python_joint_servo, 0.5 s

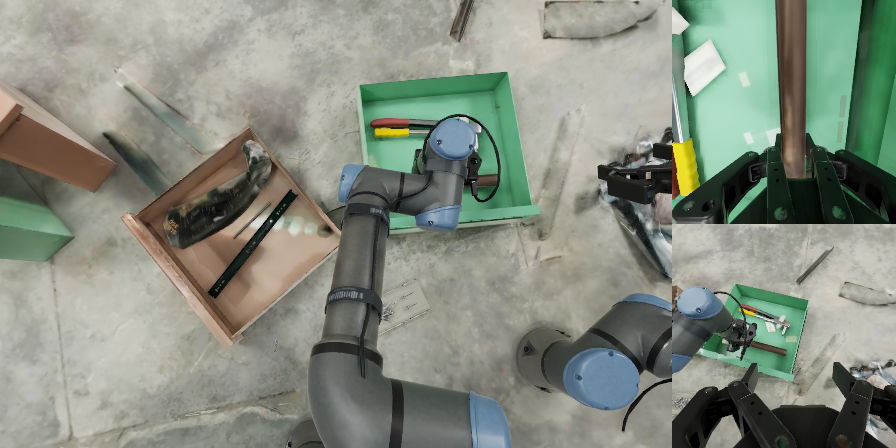R joints -72 -53 -111 -77 81 15, 372 -363 433, 51 0 -86, 0 -100 1, 87. L joints -121 -125 -86 -61 90 74, 505 -159 47, -3 1 -100, -96 27 4, 29. Camera 360 113 1027, 13 -5 -99, -36 -93 0
right.servo_j([-1.255, -0.921, -1.942, -1.337, 1.413, 0.253])
right.gripper.move(0.087)
left.servo_j([-2.112, -2.181, -1.503, -1.064, 1.568, 1.288])
left.gripper.move(0.029)

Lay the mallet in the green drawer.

left.servo_j([-2.109, -2.184, -1.522, -1.033, 1.562, 1.284])
left.gripper.move(0.043)
